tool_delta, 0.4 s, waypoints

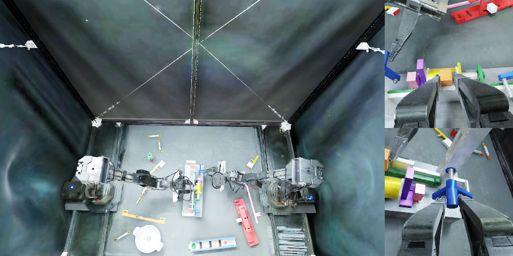R 93 1148 317, -86 41 29, 4 -51 86, 13. L 37 1154 235, 91 41 -1, -5 9 -100, 13. Camera 1244, 2 89 45, 100 -2 0

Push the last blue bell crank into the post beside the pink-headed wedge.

R505501510500500500487 L500500500500500500487
